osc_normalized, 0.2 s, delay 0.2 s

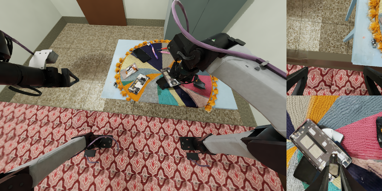R 350 -171 83, 38 -18 -91, -42 -91 0, 17. L 272 356 163, 44 -1 -90, 3 -100 2, 86. Camera 88 7 459, 36 3 -93, 2 -100 -2

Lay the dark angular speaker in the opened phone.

[0.002, 0.079, 0.023, 0.014, -0.021, 0.053, 0.70, 0.000, 0.000, 0.000, 0.000, 0.000, 0.000, -0.92]
